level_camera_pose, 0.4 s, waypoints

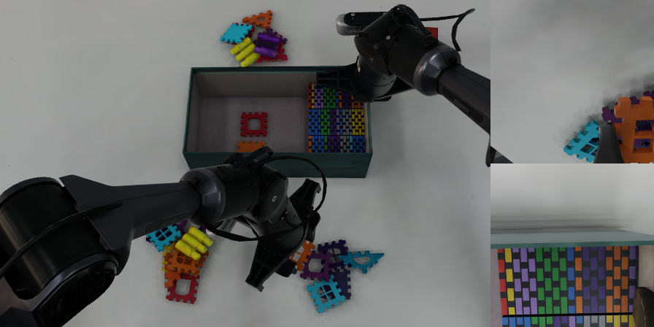R 130 779 456, 1 97 23, 100 0 -5, 2. L 8 795 206, 22 97 -10, 52 -3 85, 47. Camera 856, -8 91 40, 100 8 0
R533695364501597523600500495002 L502699302522597490552497585047

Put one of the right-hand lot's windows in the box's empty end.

R533695364501597523600500495000 L496684326513599493582493557035
